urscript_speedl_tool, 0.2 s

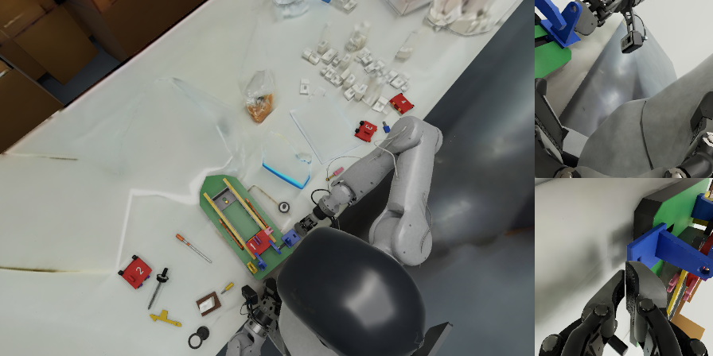R 125 1152 136, -61 61 -50, -47 -79 -39, 0. L 63 1066 -61, 57 3 82, 55 -76 -36, 119. Camera 1186, 0 95 30, 100 0 0

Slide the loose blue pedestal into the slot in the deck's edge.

speedl(in_tool([-0.002, 0.018, 0.020, 0.00, 0.00, 0.00]), a=5) # right
rq_move(255) # right
speedl(in_tool([0.000, 0.000, 0.000, 0.00, 0.00, 0.00]), a=5) # left
rq_move(1) # left
